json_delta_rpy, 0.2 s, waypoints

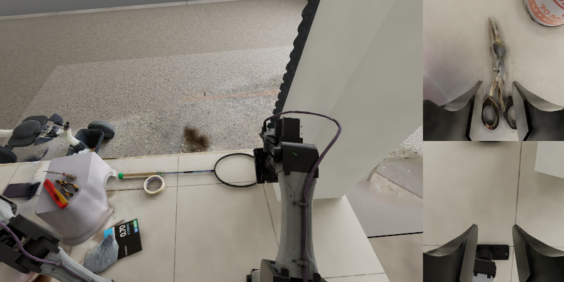R 276 -252 301, 47 1 -88, 0 -100 -1, 42. L 216 678 41, -42 48 -77, 77 64 -2, 34. Camera -42 -57 886, 64 -4 -77, -7 -100 0

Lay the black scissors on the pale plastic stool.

{"right": {"position": {"x": 0.1, "y": 0.1, "z": 0.2}, "rotation": {"roll": -0.5, "pitch": 0.2, "yaw": -0.5}, "grip": 0.49}, "left": {"position": {"x": 1.2, "y": -6.0, "z": -34.1}, "rotation": {"roll": -1.8, "pitch": 1.2, "yaw": 0.4}, "grip": 0.40}}
